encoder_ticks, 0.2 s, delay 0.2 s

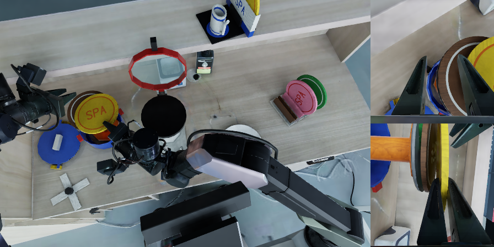R joints 53 142 -83 -64 -21 -103, 427 129 178, 83 54 -16, 13 8 99, 6. L joints -4 123 -101 8 -34 23, 553 211 191, 54 -61 -58, -68 -72 13, 32. Camera 140 0 792, 34 -12 -93, -32 -95 0
2655,3667,1108,1322,1814,880,6,2007,3451,903,2135,1656,2308,32

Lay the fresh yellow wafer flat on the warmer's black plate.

2649,3580,1202,1336,1844,879,2,2007,3451,903,2135,1656,2308,33
